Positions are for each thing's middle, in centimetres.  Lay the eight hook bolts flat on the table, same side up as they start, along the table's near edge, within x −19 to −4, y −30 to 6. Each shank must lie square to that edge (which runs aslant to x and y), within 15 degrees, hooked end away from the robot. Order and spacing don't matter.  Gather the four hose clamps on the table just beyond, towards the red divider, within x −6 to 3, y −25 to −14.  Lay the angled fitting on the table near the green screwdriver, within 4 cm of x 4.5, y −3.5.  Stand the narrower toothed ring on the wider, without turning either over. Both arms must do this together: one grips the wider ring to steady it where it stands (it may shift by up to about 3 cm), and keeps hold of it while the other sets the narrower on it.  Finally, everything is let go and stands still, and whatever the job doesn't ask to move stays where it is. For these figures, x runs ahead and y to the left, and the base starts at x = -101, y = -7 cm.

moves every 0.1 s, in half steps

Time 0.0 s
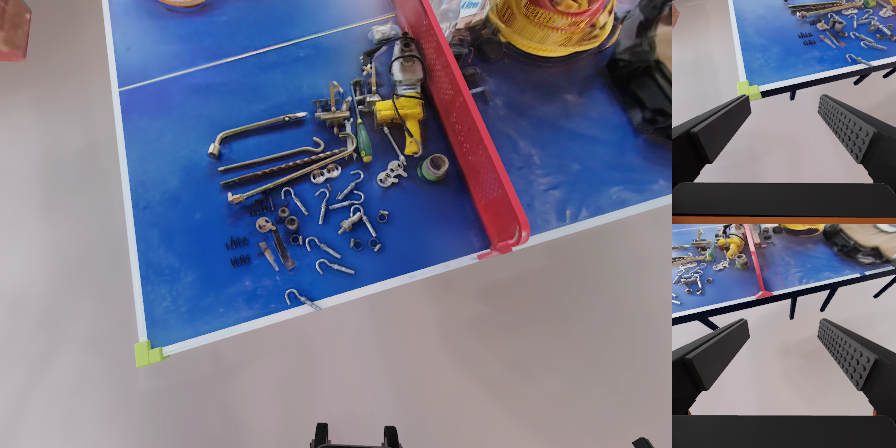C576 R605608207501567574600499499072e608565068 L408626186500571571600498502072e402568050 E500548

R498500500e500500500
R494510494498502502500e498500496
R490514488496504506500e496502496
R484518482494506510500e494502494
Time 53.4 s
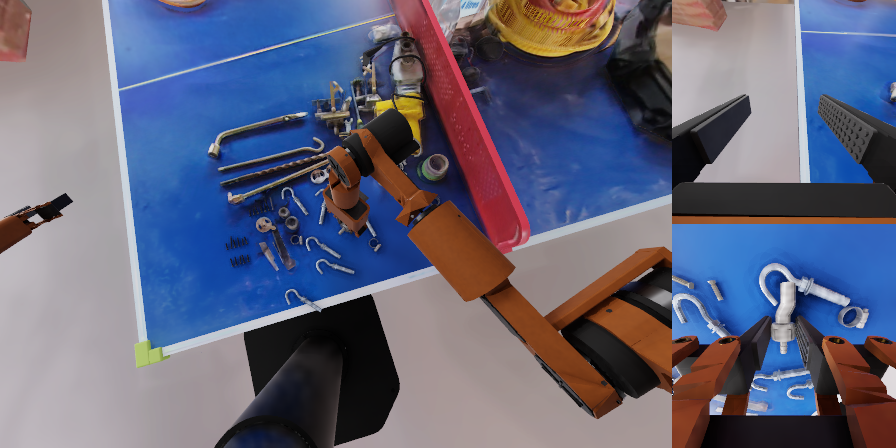C576 R498659289500600501574500433027e553567237 L341627295479571567595498531072e376568164 E500548

R500488500
R500464500
R500444500
R500466500
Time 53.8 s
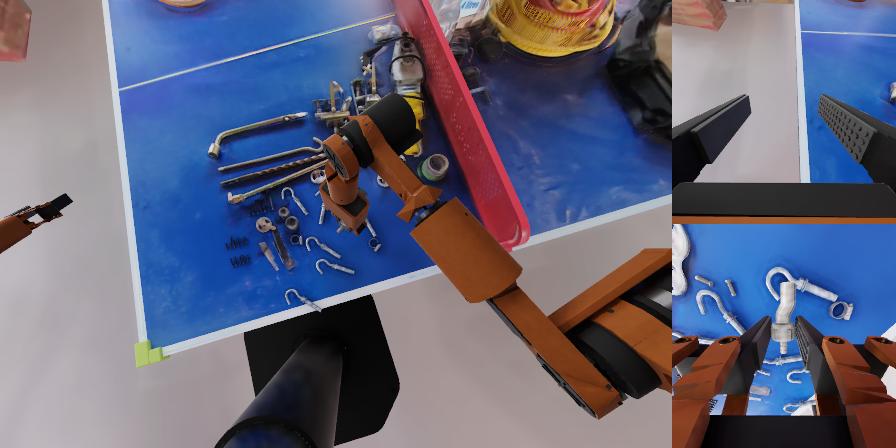C576 R497651289500600501575500434027e553567237 L341627295479571567595498531072e376568164 E500548

R502494501
hold
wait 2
R511502533500494500500e501496523
R531506602500482500500e502482574
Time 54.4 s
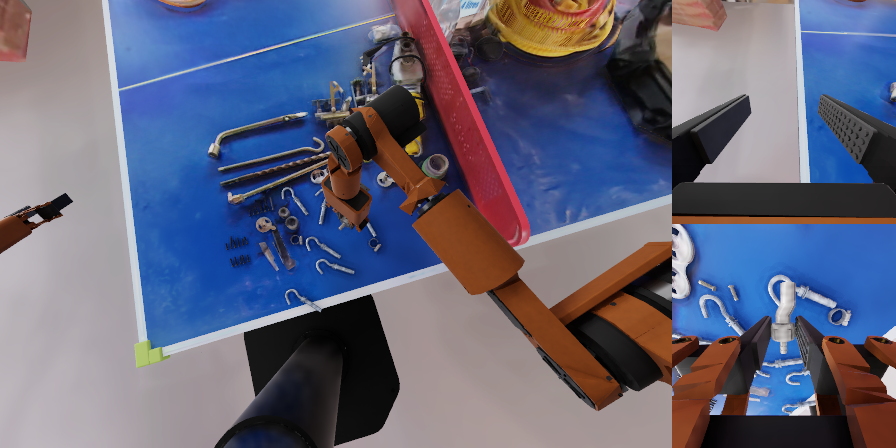C576 R498652291500600500576500435027e553567238 L341627295479571567595498531072e376568164 E500548

R547500655500476500500e501468611
R539490631502482501500e503470593
R516492557502494501500e502486540
R502496513
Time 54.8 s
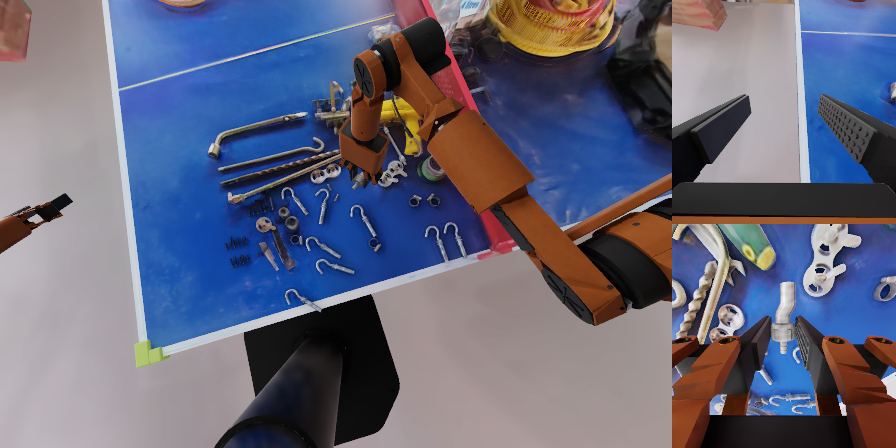C576 R505651316500600501584501445027e554562256 L341627295479571567595498531072e376568163 E500548

hold
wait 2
R500514500
R501528503497500501500
R499536502
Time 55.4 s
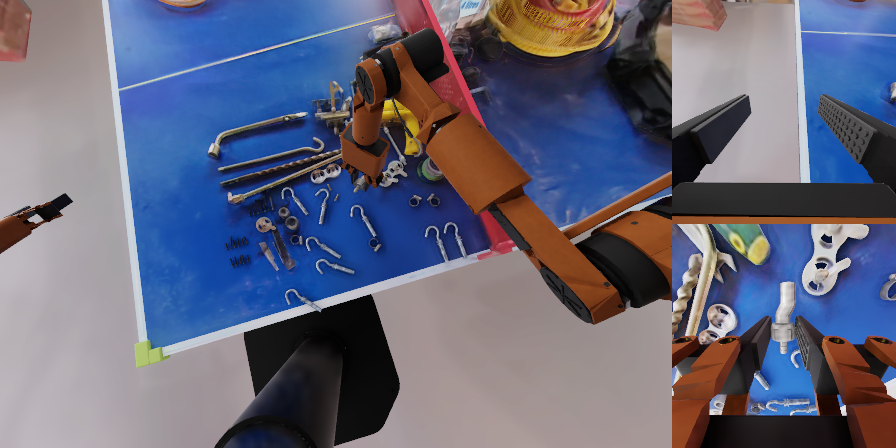C576 R506655315500600500584500445027e554561256 L341627295479571567595498531072e376568163 E500548

R500538500
R498522499
R500508500
R499502502502500501514
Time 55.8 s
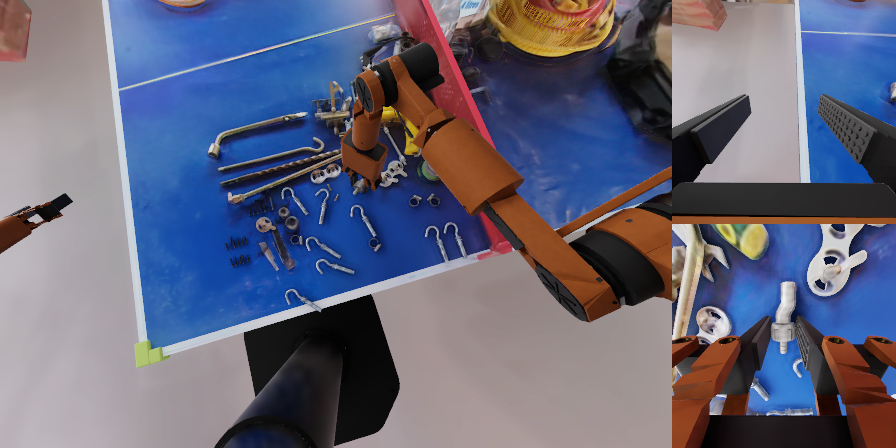C576 R505659315500600500584500445027e553561256 L341627295479571567595498531072e376568163 E500548

R499500502502500501511
R500500500500500500508
hold
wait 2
R500474500
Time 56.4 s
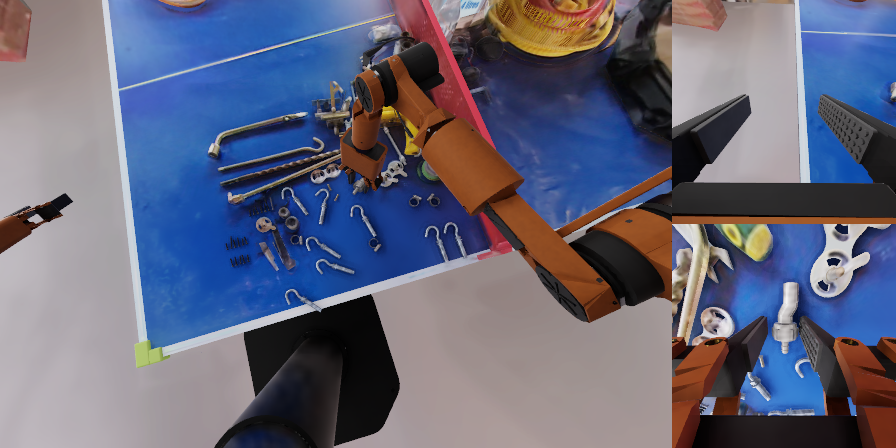C576 R505658315499600500584501446036e553561256 L341627295479571567595498531072e376568163 E500548

R500448500
R501458498500500500495
R503476499500500500495
R500488500500500500493
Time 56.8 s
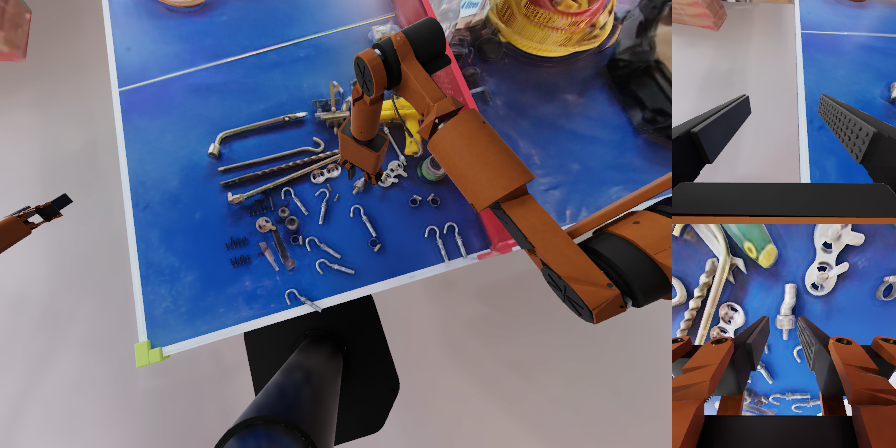C576 R504650316499600501584501446032e554561256 L341627295479571567595498531072e376568163 E500548

R500496500500500500494
R500500500500500500495
hold
hold
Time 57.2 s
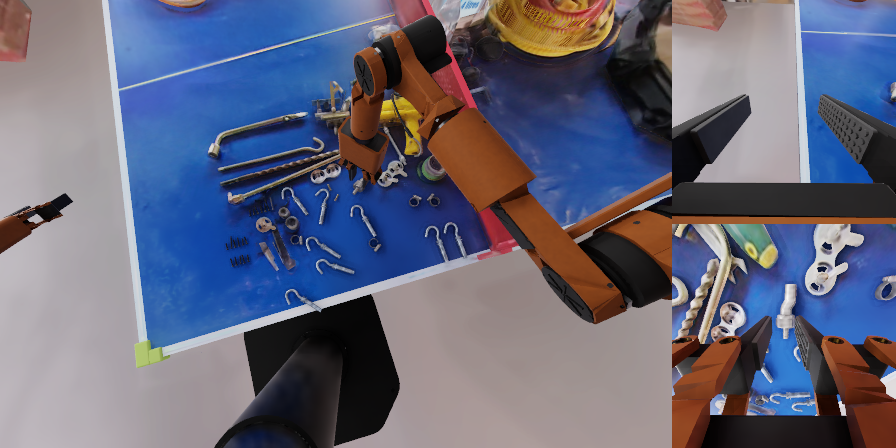C576 R504650316499600501584501446026e553562255 L341627295479571567595498531072e376568163 E500548

hold
R453502462498476499500e474502488
R364502391501432498500e432506462
R347496378502426501500e424506456
R423496437499464502500e461502476
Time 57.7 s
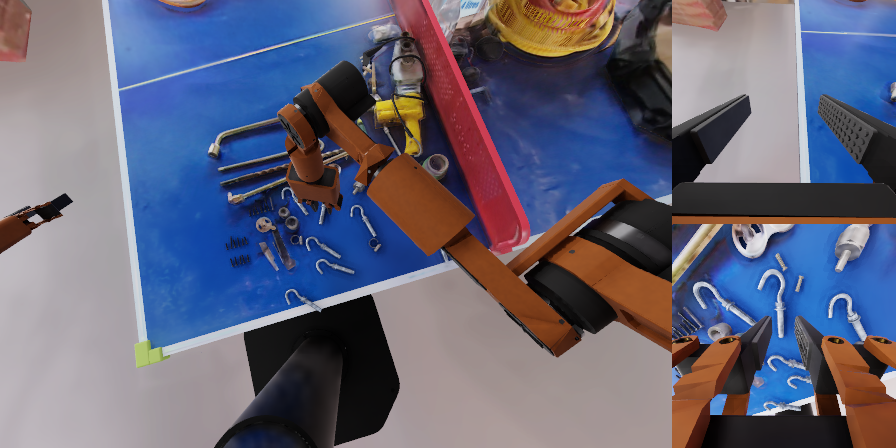C576 R482650297499600501598501482026e544563250 L341627295479571567595498532072e376568163 E500548

R487500488
hold
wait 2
R499518502
R499536502
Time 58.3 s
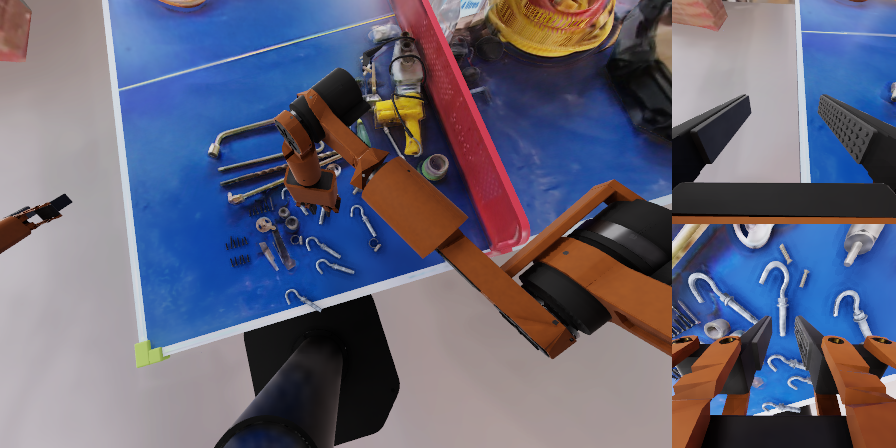C576 R482652297499600500599501483026e543563249 L341627295479571567595498532072e376568163 E500548

R498540499
R500538500
R497522501
R498508499
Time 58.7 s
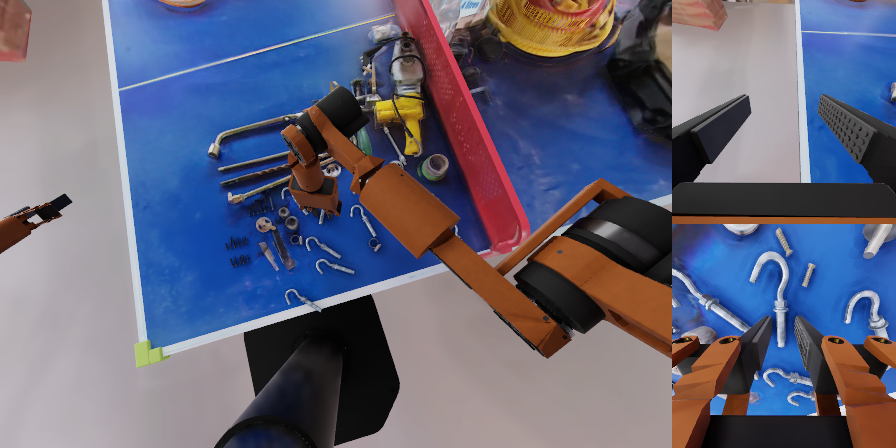C576 R482660297500600500599500483026e541562249 L341627295479571567595498532072e376568163 E500548

R500502500501500498495
R501500498501502498495
R498500499500502500495
R500500500500500500495
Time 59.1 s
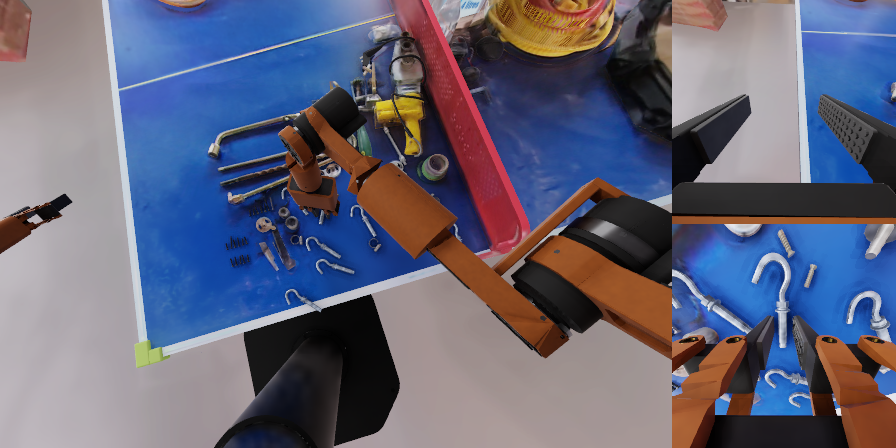C576 R482660297500600501598500482020e541562249 L341627295479571567595498532072e376568163 E500548

R500500500500500500495
R500500500500500500495
R498498499500500500495
R500500500500500500495
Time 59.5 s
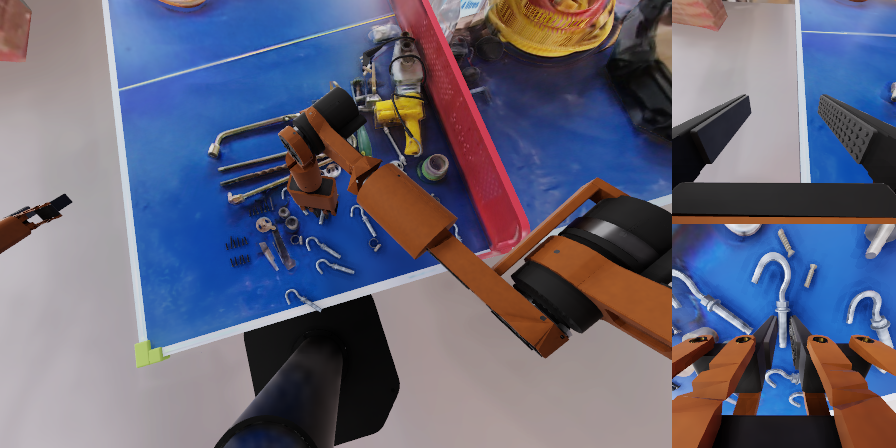C576 R482660297500600501598500482013e541562249 L341627295479571567595498532072e376568163 E500548

R500500500500500500495
R500500500500500500495
R500500500500500500495
R500500500500500500495
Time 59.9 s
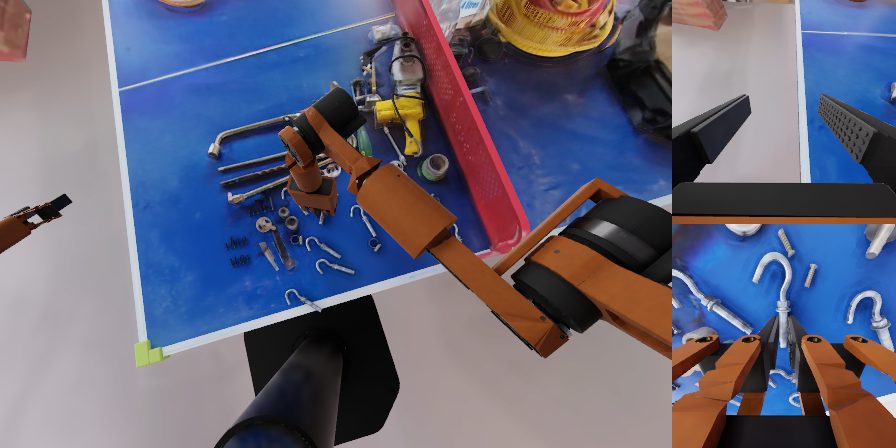C576 R482660297500600501598500482009e541562249 L341627295479571567595498532072e376568163 E500548

R500500500500500500495
R500500500500500500495
R500494500500500500508
R500488500
R500444500
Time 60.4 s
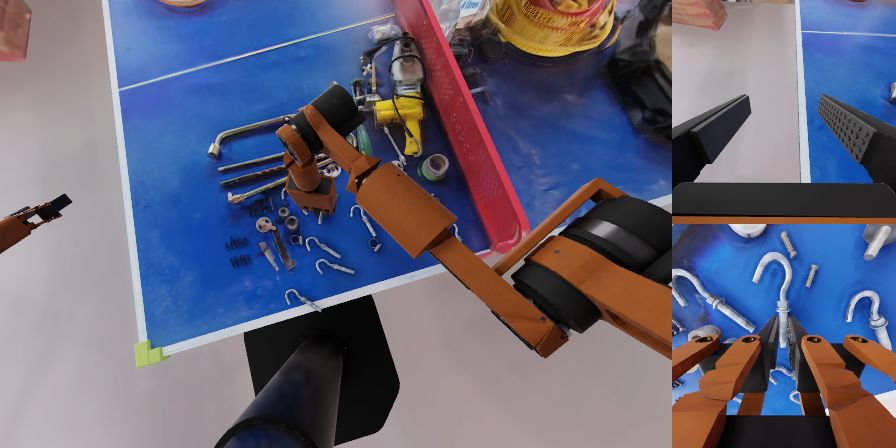C576 R481656297500600501599500483009e541562250 L341627295479571567595498532072e376568163 E500548

R500402500
R502438501
R502488501
hold
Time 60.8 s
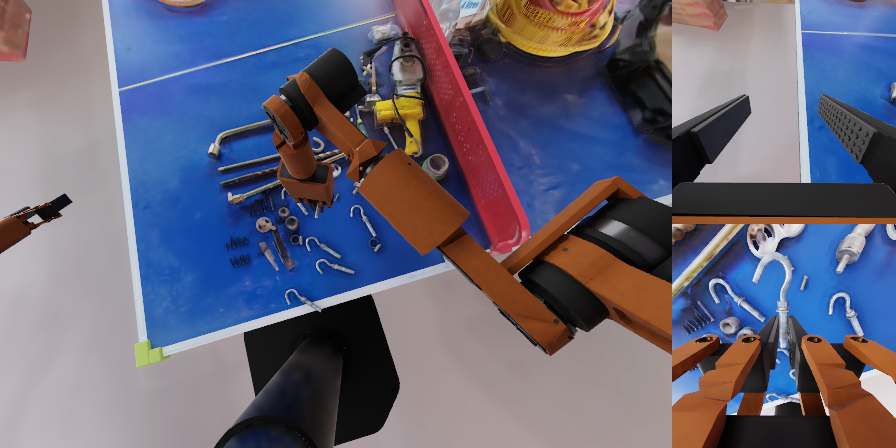C576 R481646298500600501599500483009e544563249 L341627295479571567595498532072e376568163 E500548

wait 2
R515504498499498502500e516504495
R553514491499492502500e553514483
R601524477501486503500e599522466
R641524464501480503500e637520448
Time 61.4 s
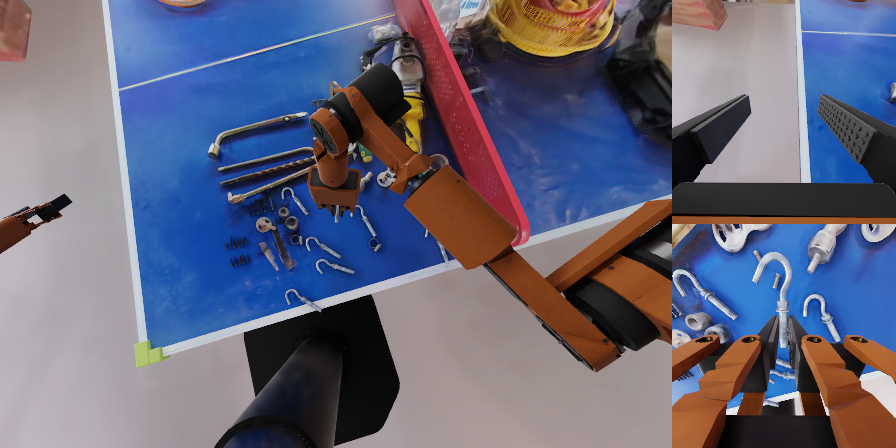C576 R492648296498600501599502489009e553565246 L340627295479571567595498532072e376568163 E500548

R670520446500472500500e660508437
R679506430501466498500e673492430
R670492419501464496500e667474428
R648482416499466496500e647462437
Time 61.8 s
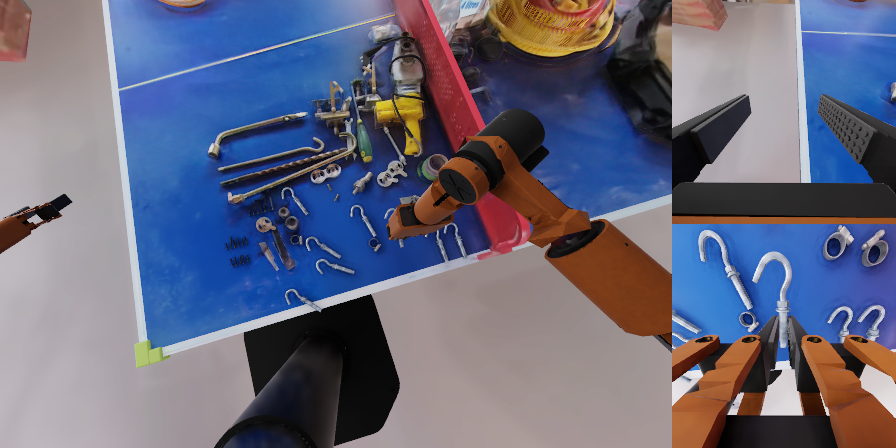C576 R527650282498600502599501515009e588564232 L340627295479571567595498532072e376568163 E500548

R610478428499470497500e614460452
R565484453499482497500e566472470
R526494483499494497500e524488491
R505500497
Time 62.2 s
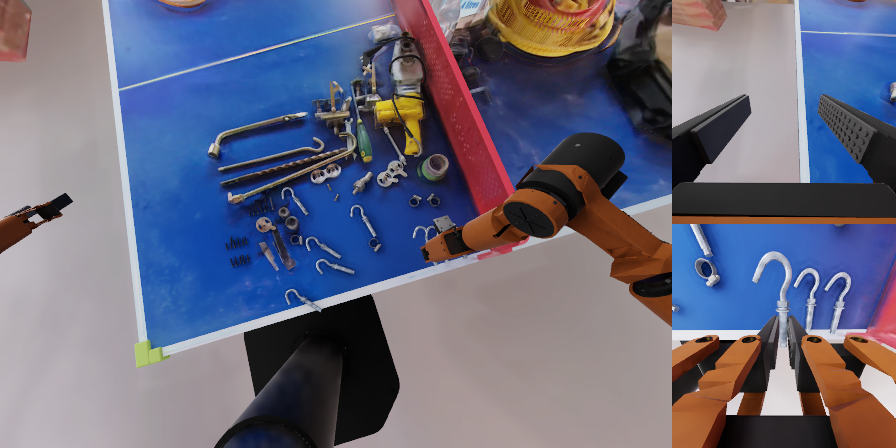C576 R543647271500600501596499528009e604558225 L341627295479571567595498531072e376568164 E500548

hold
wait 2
R501530498
R499558498
R499544496499498502500
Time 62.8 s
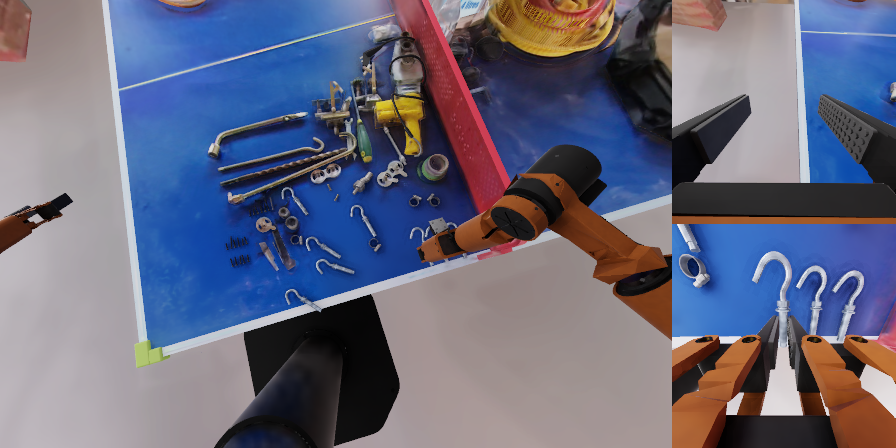C576 R543652272500600501596500528009e603559224 L341627295479571567595498531072e376568164 E500548

R499532498
R500536500
R500524500
R498508499
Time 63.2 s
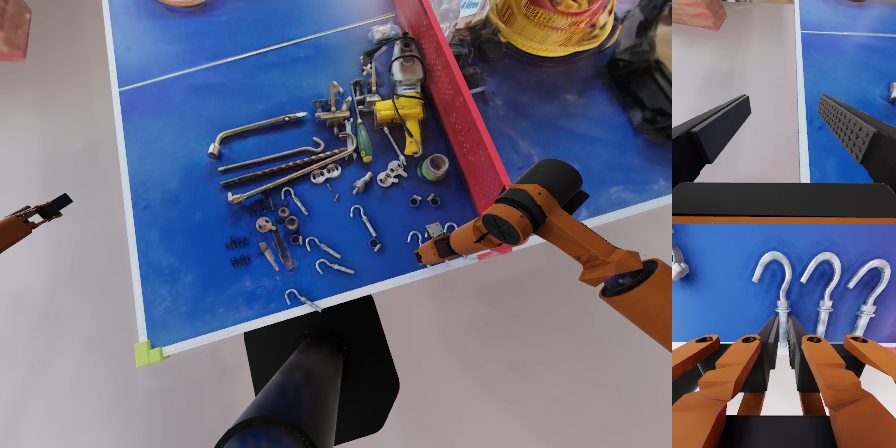C576 R543659271499600500596500529009e602560224 L341627295479571567595498531072e376568164 E500548

R500502500500500500514
R500500500500500500511
R501500498500500500508
hold
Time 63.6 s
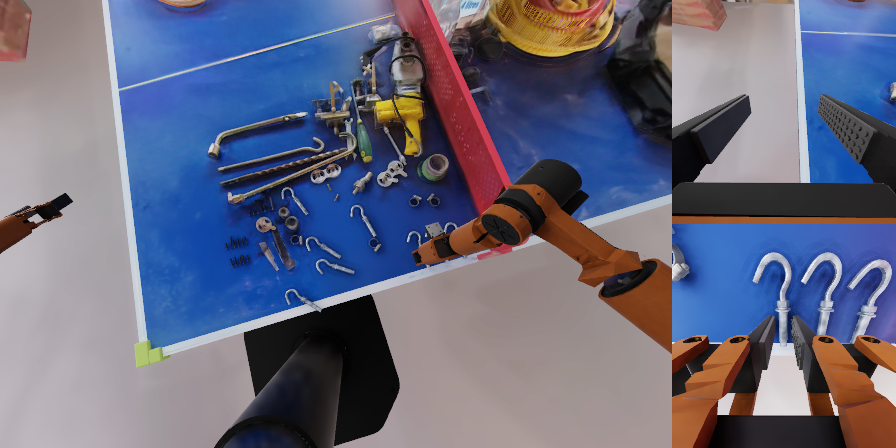C576 R543659271499600500596501529019e602560223 L341627295479571567595498531072e376568164 E500548

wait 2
R500484500
R500466500
R500460500500500500507
R502460501500500500507
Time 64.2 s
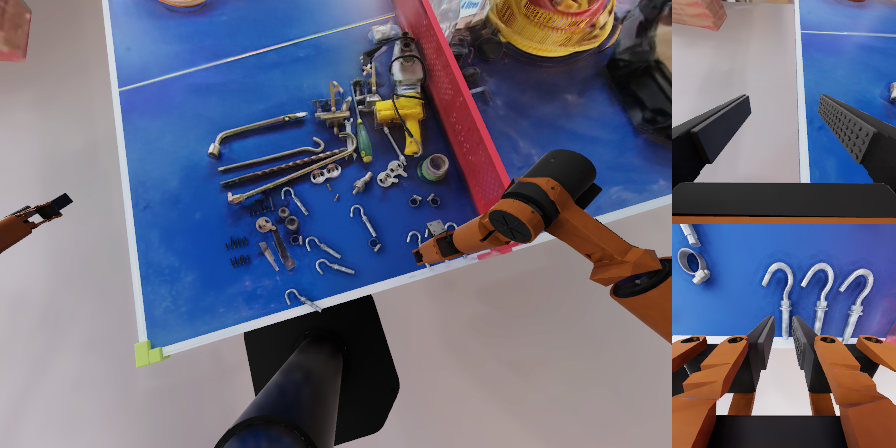C576 R542654271499600501595501530020e603559224 L341627295479571567595498531072e376568164 E500548

R502478499500502500506
R502496501
hold
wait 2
R462506522500494500500e464516522
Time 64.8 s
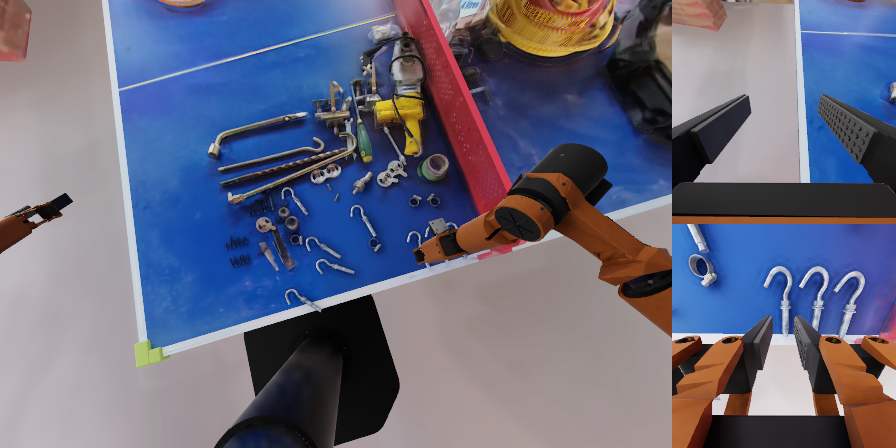C576 R541652272499600500596500530024e600559226 L341627295479571567595498531072e376568164 E500548

R376512571500478500500e382542572
R306500608500464500500e319544614
R332486585502470501500e346522593
R426488538502488501500e433504540
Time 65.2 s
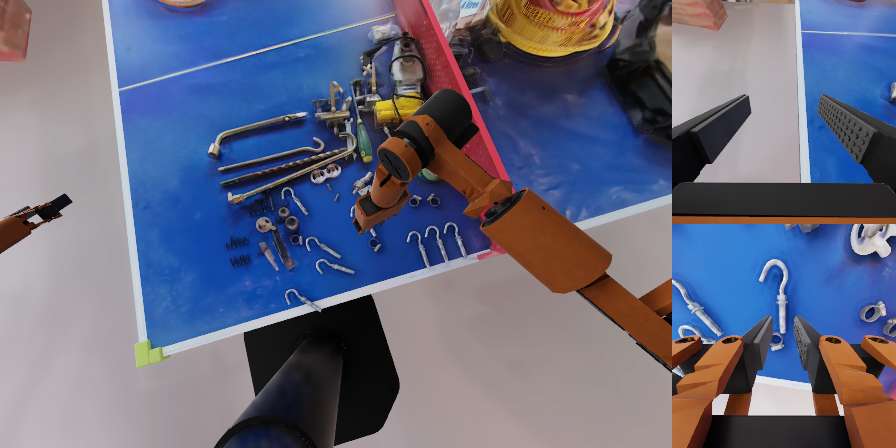C576 R510651289499600501588500548024e575565242 L340627295479571567595498532072e376568163 E500548

R484496505
hold
hold
hold
R501516503
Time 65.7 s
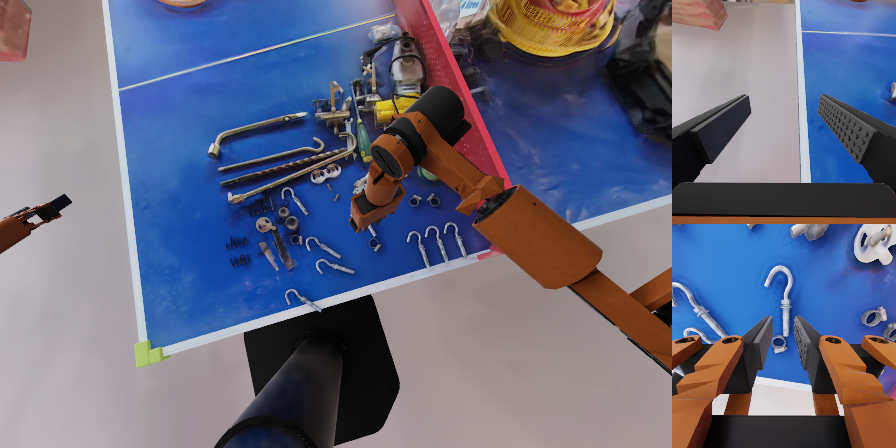C576 R510652289499600501588500548024e573565243 L340627295479571567595498532072e376568163 E500548

R500532506
R499538504
R500538500
R500524500
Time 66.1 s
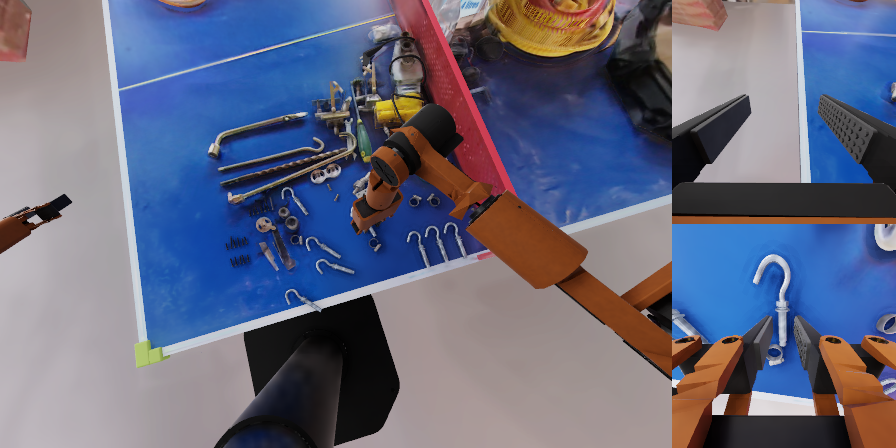C576 R511659289500600501588500548024e572566243 L340627295479571567595498532072e376568163 E500548

R498508499
R500502500499498502495
R500500500500498500495
R498498499500500500495
